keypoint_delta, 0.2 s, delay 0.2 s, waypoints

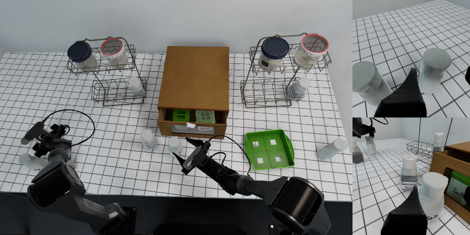R -48 793 275, -74 23 64, 65 0 76, 69. L -608 788 338, -73 51 45, 53 0 85, 69. Camera 915, -8 89 45, 100 9 0

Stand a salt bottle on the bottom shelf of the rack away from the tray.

R468516529497504496502504503 L467527521502497505497497497
